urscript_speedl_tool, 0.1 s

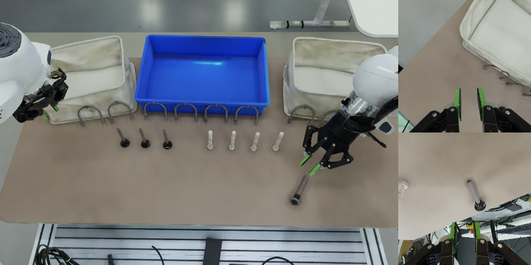R 274 764 330, -48 77 -41, 64 -1 -77, 28. L -402 663 447, -25 93 26, 72 0 69, 27. Camera 853, -2 87 49, 100 2 0

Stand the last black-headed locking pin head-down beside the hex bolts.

speedl(in_tool([0.013, 0.030, 0.058, -0.28, -0.13, -0.37]), a=5) # right
rq_move(173) # right
speedl(in_tool([0.000, 0.000, 0.000, 0.00, 0.00, 0.00]), a=5) # left
rq_move(177) # left
